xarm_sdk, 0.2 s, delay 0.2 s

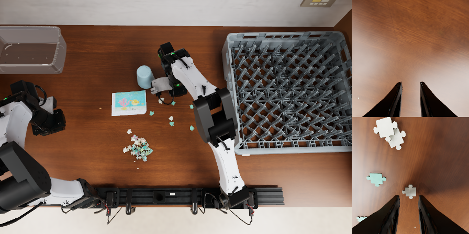R 419 -56 22, 1 -1 -100, 98 22 1, 25. L 246 378 71, 0 1 -100, 35 -94 -1, 23. Camera 32 -45 885, 30 -1 -95, 0 -100 1
right.set_servo_cartesian([419.3, -56.3, 22.3, 179.6, 0.9, 102.7])
right.set_gripper_position(226)
left.set_servo_cartesian([245.5, 378.4, 71.5, -179.2, -0.2, 20.3])
left.set_gripper_position(212)

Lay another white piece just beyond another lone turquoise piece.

right.set_servo_cartesian([418.9, -56.0, 12.6, 179.7, 0.9, 102.5])
right.set_gripper_position(217)
left.set_servo_cartesian([245.3, 378.2, 71.2, -179.2, -0.1, 20.3])
left.set_gripper_position(213)
